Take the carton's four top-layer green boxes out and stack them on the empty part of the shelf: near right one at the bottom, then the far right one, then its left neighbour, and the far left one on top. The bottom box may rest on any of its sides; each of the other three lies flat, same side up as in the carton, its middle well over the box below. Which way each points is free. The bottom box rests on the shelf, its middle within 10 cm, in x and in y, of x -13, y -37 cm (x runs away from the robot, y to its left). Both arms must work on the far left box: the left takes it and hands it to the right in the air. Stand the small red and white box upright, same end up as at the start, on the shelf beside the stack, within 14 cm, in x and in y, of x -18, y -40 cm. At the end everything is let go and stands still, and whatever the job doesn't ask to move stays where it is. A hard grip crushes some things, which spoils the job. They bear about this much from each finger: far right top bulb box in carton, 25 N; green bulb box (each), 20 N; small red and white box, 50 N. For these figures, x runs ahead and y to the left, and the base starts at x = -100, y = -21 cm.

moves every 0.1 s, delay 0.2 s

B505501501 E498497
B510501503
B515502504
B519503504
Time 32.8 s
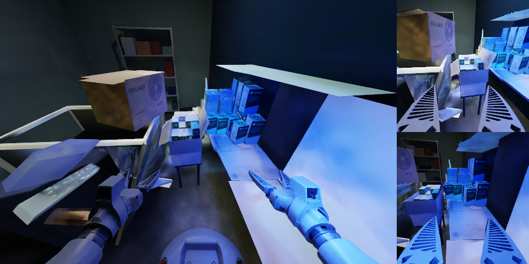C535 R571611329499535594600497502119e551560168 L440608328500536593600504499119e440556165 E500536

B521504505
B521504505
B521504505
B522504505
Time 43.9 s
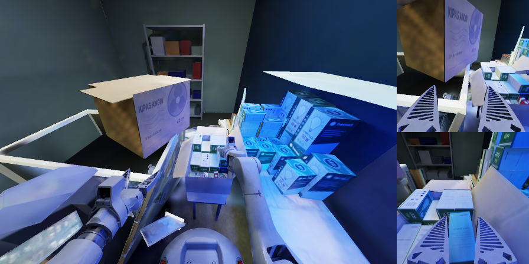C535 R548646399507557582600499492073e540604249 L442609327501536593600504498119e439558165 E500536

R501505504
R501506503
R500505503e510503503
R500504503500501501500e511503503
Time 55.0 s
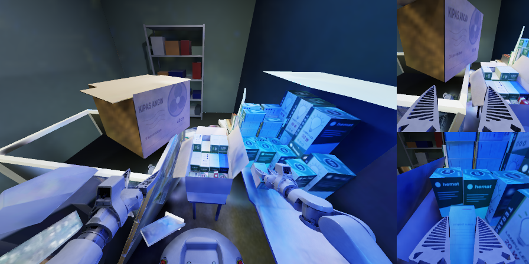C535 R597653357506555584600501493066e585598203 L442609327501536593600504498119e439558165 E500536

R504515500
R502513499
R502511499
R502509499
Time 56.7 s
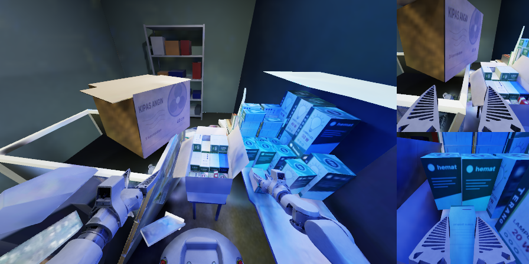C535 R598665358508555583600500491066e582600205 L442609327501536593600504498119e439558165 E500536

hold
hold
R501501499499501500526
R501501499499501500526
R499489499500500500514
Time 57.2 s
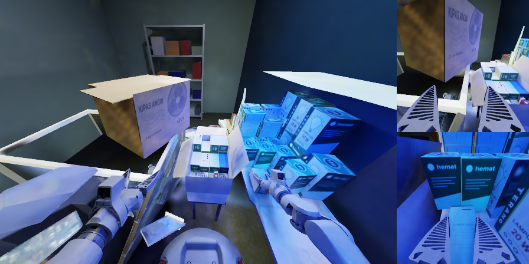C535 R598665357508556583600500490072e582600205 L442609327501536593600504498119e439558165 E500536

R499479498
R497465497501498500500
R497453497502497500500
R495447499504495500500
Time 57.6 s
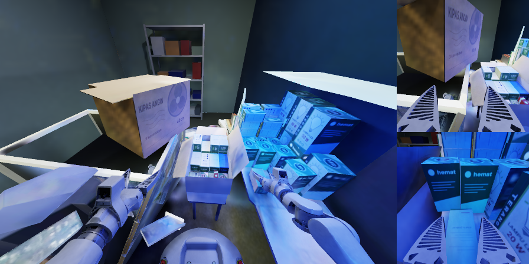C535 R599659357508555583600499490090e583599204 L442609327501536593600504498119e439558165 E500536

R493446501504494500500
R491446504504493500500
R488445506504493500500
R477452513503493500495
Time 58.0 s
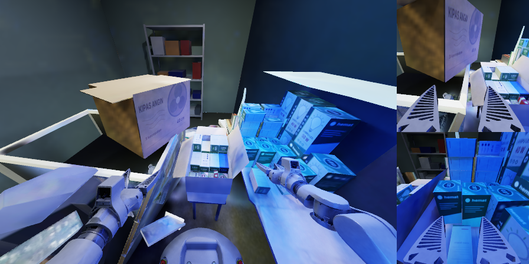C535 R599636358503550587600499497090e587597203 L442609327501536593600504498119e439558165 E500536

R467457522503493500495
R468471525503495500495
R469484525502497500495
R469491523501497500495
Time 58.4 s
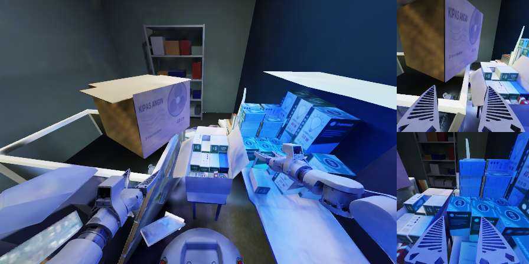C535 R590619364496547588600499505085e592599211 L441609327501536593600504498119e439558165 E500536

R480492516501498500495
R480495515500499500495
R472499518500499500495
R469496522500498501495
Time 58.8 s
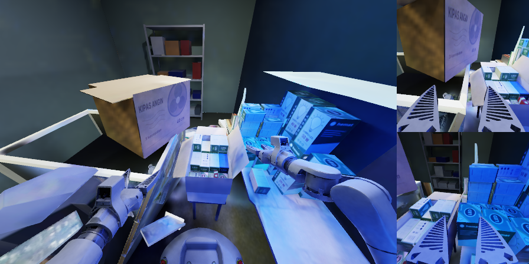C535 R580616372493546589600499508078e591602223 L441609327501536593600504498119e439558165 E500536

R482496516500499500495
R481496517501499500495
R474500519500499500495e496503525
R472498522500499500495e495502530
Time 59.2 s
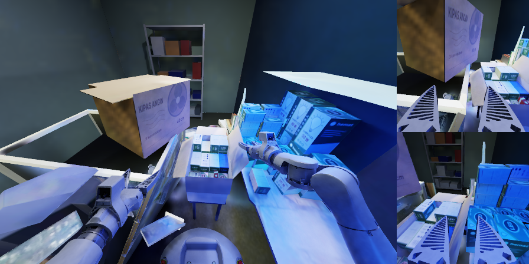C535 R570616379491546588599499510070e587605233 L441609327501536593600504498119e439558165 E500536

R481495516500499500495
R482499517500499500495
R475506521499500500495
R475505525498501500495
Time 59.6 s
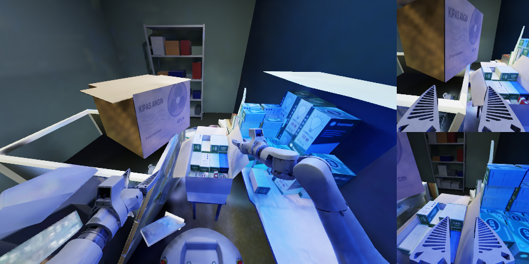C535 R560617386490547588599499512063e585606242 L441609327501536593600504498119e439558165 E500536

R483500518499500500495e494499523
R487505518499502500495e495498521
R485514522497503500495
R481516525496503501495
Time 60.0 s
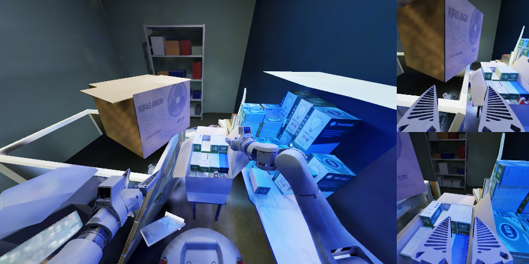C535 R552620394491549587599499511055e579606251 L441609327501536593600504498119e439558165 E500536

R488507518498502500495
R492512516497504500495
R494523519495506500495
R492526521494506501495
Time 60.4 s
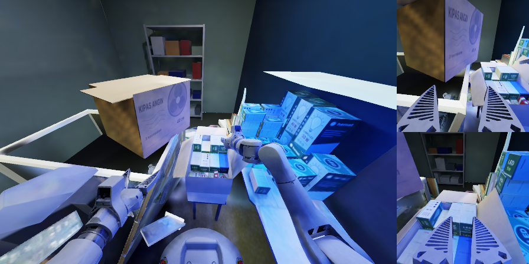C535 R547627401494554584600500507048e573606260 L441609327501536593600504498119e439558165 E500536

R495515515496504500495
R497515512497504500495
R500520511497504500495
R500520510497504500495
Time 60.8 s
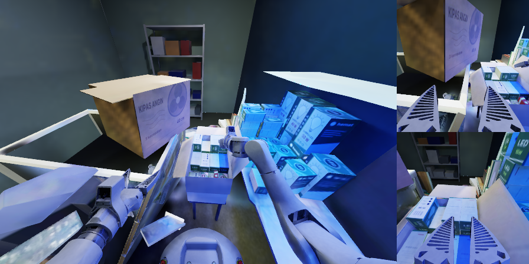C535 R546637408500560580600500499040e566604267 L441609327501536593600504498119e439558165 E500536

R500516509497503500495
R499512508498502500495
R499504505499501500495
R498504503500501500495e492500500
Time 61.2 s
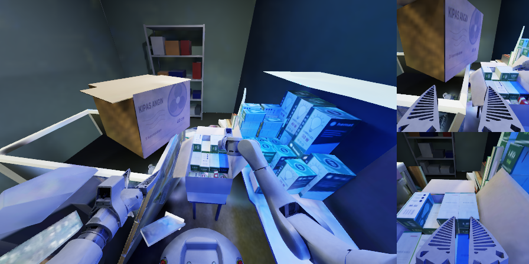C535 R546645411504564577600500494033e562603270 L441609327501536593600504498119e439558165 E500536

R499506502500500500495e493500498
R498508500500500501495
R500508500500500500495
R500507500500500500495
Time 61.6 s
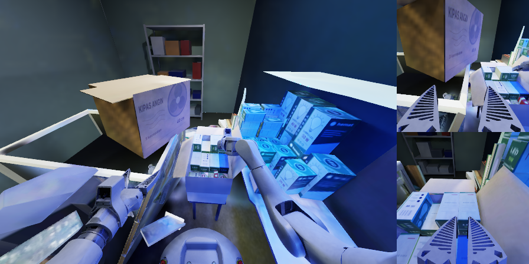C535 R546647413505564577600500494025e560602271 L441609327501536593600504498119e439558165 E500536

R500506500500500500495
R500506500500500500495
R500507500499500500495
R500505500
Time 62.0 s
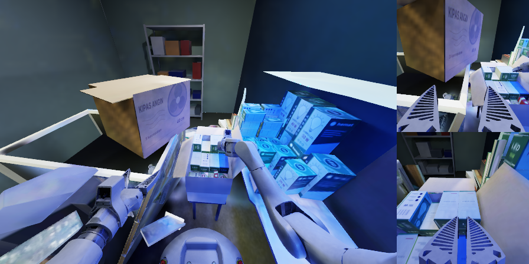C535 R546650413505564577600501493018e560602271 L441609327501536593600504498119e439558165 E500536

hold
R498498501
R498498500
R498498500
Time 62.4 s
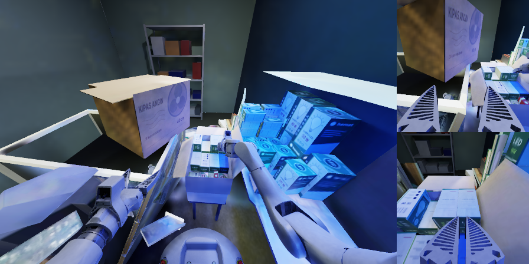C535 R547652413505564576600501493015e560602271 L441609327501536593600504498119e439558165 E500536

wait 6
R500509500
R501517499
R503528500
R503536499
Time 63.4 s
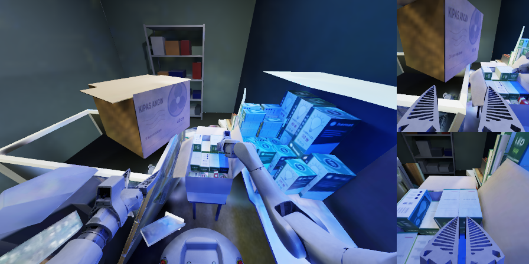C535 R546653413505564577600501494015e560603270 L441609327501536593600504498119e439558165 E500536

R504533499
R504528499
R503517502
R503510505
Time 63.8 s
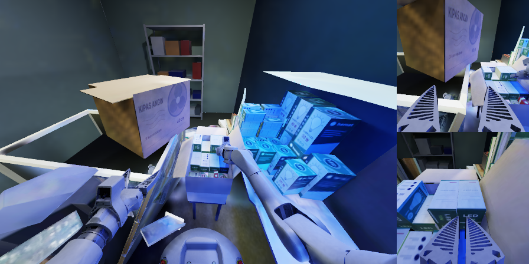C535 R546664414505564577600501493015e561603269 L441609327501536593600504498119e439558165 E500536

R502502508
R501500507
R497499505
R494500503
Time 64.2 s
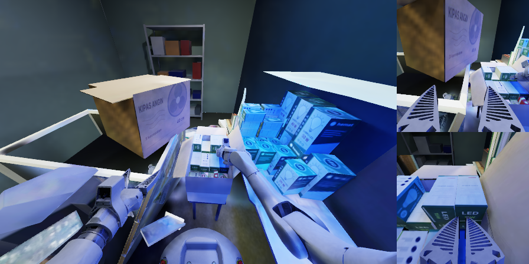C535 R547668415505565576600500493015e560603270 L442609327501536593600504498119e439558165 E500536

R489500502
R486500502
R486499502
R487499502
